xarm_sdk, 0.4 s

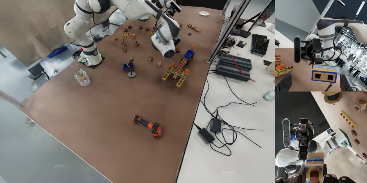R 532 -154 272, -46 89 -7, -43 -29 -85, 31. L 512 -32 291, 24 -97 4, -80 -18 57, 82. Camera 821 -1087 765, -29 48 -83, 87 49 -2
right.set_servo_cartesian([531.7, -154.4, 271.8, -94.9, 31.2, 24.9])
right.set_gripper_position(297)
left.set_servo_cartesian([512.3, -32.0, 290.5, 86.3, -55.4, 17.2])
left.set_gripper_position(790)

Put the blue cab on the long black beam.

right.set_servo_cartesian([562.7, -142.9, 273.2, -89.0, 34.0, 27.6])
right.set_gripper_position(0)
left.set_servo_cartesian([533.6, -50.6, 290.5, 84.2, -55.7, 21.1])
left.set_gripper_position(789)
